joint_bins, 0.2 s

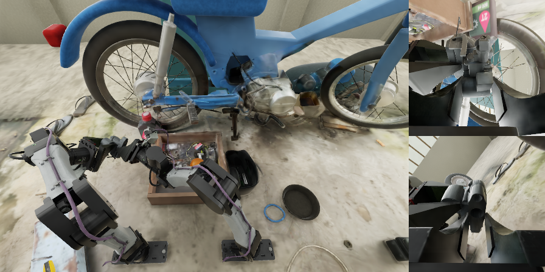R joints 54 122 74 56 -1 48, 340 304 225, 58 80 14, 61 -31 -73, 26. L joints 45 91 83 -64 42 -110, 340 350 258, 63 -31 -71, 50 86 8, 45. Camera -91 -12 820, 64 -4 -76, -2 -100 3

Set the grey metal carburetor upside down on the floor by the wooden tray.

128 129 128 125 128 128 0 128 128 128 128 128 128 186
